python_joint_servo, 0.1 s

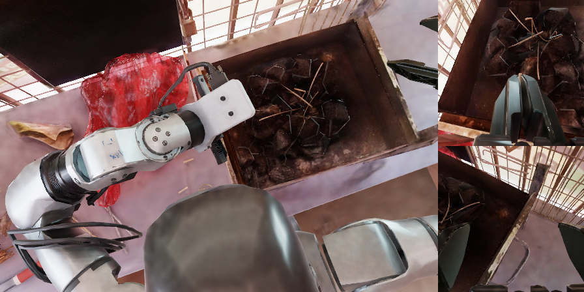R joints 8 -80 -58 5 36 49 81, 244 -338 240, 67 43 -60, 52 -86 -4, 82. L joints -90 45 -43 -26 -93 62 8, 234 -79 205, 21 -80 -56, -98 -16 -14, 1. Camera 103 3 691, 17 -5 -98, -30 -96 0
right.servo_j([0.146, -1.389, -1.012, 0.096, 0.631, 0.861, 1.420])
right.gripper.move(0.082)
left.servo_j([-1.575, 0.785, -0.755, -0.454, -1.632, 1.090, 0.142])
left.gripper.move(0.001)

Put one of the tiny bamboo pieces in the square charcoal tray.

left.servo_j([-1.681, 0.574, -0.848, -0.245, -1.541, 1.172, 0.138])
left.gripper.move(0.000)
